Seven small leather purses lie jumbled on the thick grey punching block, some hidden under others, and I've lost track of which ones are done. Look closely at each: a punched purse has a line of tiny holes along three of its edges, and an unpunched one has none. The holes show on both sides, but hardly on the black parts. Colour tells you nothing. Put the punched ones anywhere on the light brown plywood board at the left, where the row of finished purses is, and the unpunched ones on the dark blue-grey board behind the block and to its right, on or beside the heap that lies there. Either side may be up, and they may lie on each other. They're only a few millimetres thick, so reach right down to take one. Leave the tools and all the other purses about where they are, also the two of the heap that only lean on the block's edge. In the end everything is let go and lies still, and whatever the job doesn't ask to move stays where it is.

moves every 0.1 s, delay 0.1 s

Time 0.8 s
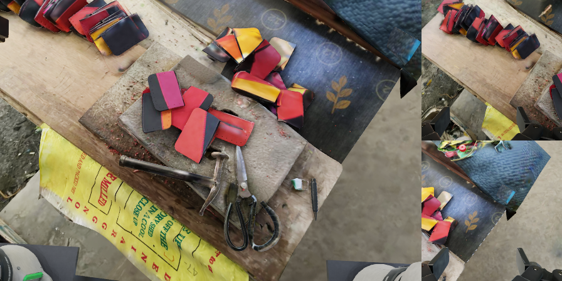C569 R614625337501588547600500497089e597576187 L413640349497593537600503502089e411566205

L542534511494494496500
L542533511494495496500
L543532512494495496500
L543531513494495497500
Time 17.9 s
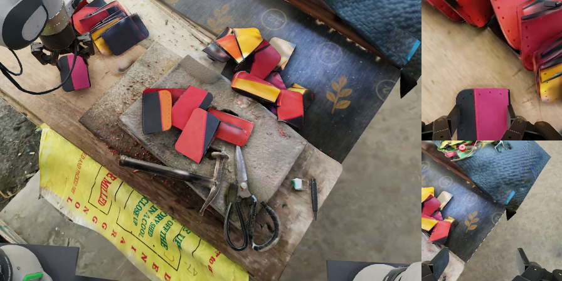C569 R614625337501588547600500497089e597576187 L419722388500600500597500526064e399570312

hold
hold
R488507499498501500500 L500500500500500500517
R476515499497503501500 L500500500500500500517
R463522498495504501500 L500488500500500500517
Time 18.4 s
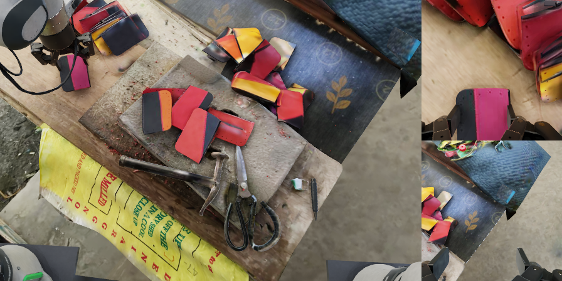C569 R613626337502589546600499497089e597576188 L419722388500600500597500526072e399570311

R456526498495505502500 L500477500500500500509
R453527498495505502500 L500466499
R464520499496504502500 L501469497
R465520499497504502500 L501467494497499499500
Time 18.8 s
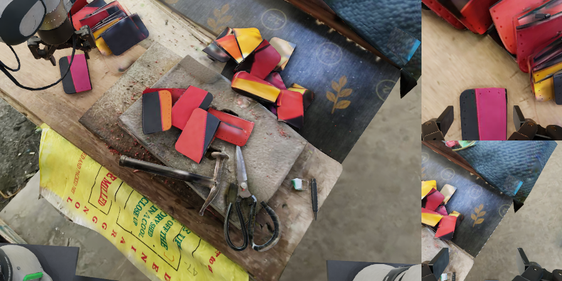C569 R601634336504591541600499493089e597574189 L419715389498600502597501526081e400567308

R463521500497504503500 L501466493497500498500
R457525500496505503500 L501463493497500498500
R465520501497504503500 L500470493497501498500
R464521501496504502500 L501469493497501498500
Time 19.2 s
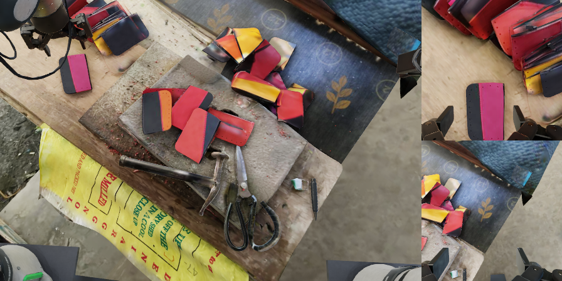C569 R591640336504593537599500490089e597572191 L419706390498600502596502527081e401562302

R462522501496505503500 L502467493497501497500
R457525500496505503500 L502464493497501497500
R465520500497504502500 L502471494497501497500
R464521500496504502500 L502481494498501498500
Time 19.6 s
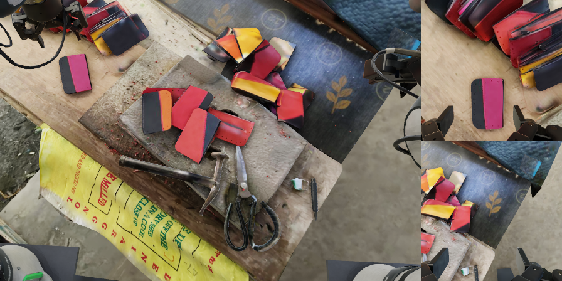C569 R581646335504594533599501486089e597568195 L419696389498600502596502528081e402559296

R461522500496505503500 L503491494498501498500
R456524500495506503500 L504498494497501497500
R463519501496504503500 L504500494497501497500
R462519501496504502500 L504500496497501497500
